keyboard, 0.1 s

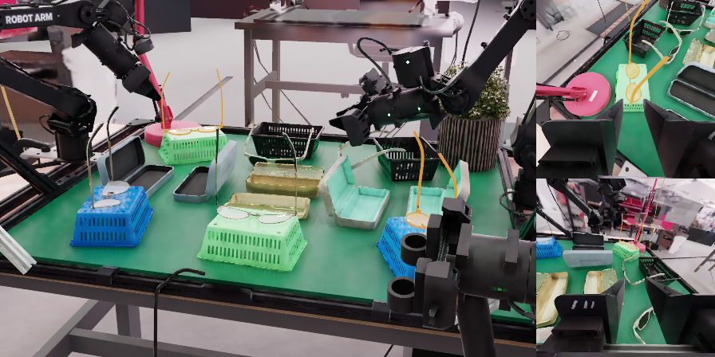R 139 345 1250, -79 29 54, 51 -18 84, 30. L -250 339 1420, 64 74 21, 32 -1 -95, 28. Camera 485, 0 35 94, 100 0 0

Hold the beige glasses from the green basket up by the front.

L> w1 x1
